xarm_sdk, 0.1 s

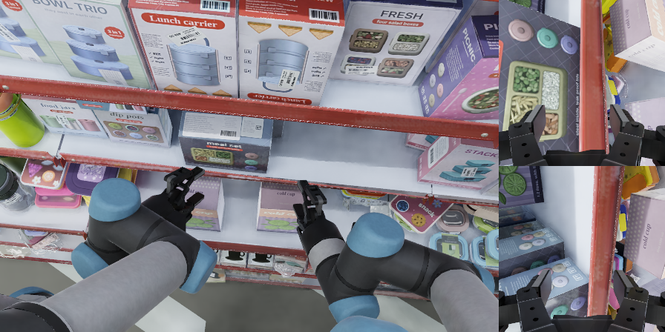R 387 -62 384, 81 31 -50, -52 0 -85, 58. L 390 162 379, 73 -48 -48, -55 0 -83, 59. Camera 78 31 1291, 38 3 -93, 11 -99 2
right.set_servo_cartesian([387.2, -61.8, 383.7, -120.1, 9.4, -74.5])
right.set_gripper_position(577)
left.set_servo_cartesian([389.7, 161.6, 378.6, -120.2, -15.4, -114.4])
left.set_gripper_position(594)

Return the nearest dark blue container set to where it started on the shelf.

right.set_servo_cartesian([396.0, -24.4, 414.7, -115.7, 7.5, -75.4])
right.set_gripper_position(599)
left.set_servo_cartesian([395.2, 211.2, 412.3, -119.0, -11.5, -109.0])
left.set_gripper_position(596)
